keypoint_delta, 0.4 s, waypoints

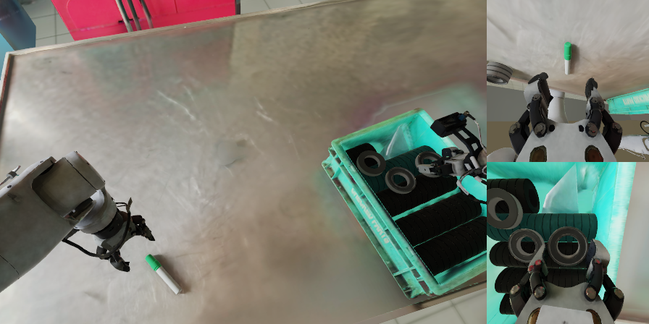R 500 676 384, -21 84 49, 92 0 39, 75. L -239 674 158, 22 96 -19, 66 0 75, 66. Camera 791, 0 87 50, 100 0 0

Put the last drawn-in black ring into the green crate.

R500515499486502490514502506 L500501500504500503498500496
